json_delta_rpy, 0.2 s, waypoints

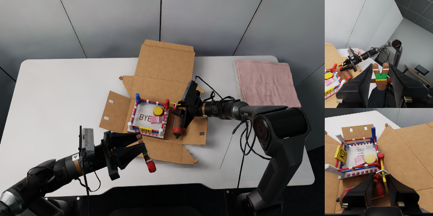R 363 -93 53, 32 68 -66, 91 -42 1, 31. L 157 42 313, 33 -94 5, -78 -25 57, 41. Camera 6 3 859, 41 -5 -91, -4 -100 3

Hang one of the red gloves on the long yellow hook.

{"right": {"position": {"x": 2.7, "y": 6.3, "z": 0.0}, "rotation": {"roll": 0.5, "pitch": 0.2, "yaw": -0.5}, "grip": 0.20}, "left": {"position": {"x": 0.4, "y": 0.5, "z": -0.7}, "rotation": {"roll": 0.5, "pitch": -0.2, "yaw": 0.4}, "grip": 0.27}}
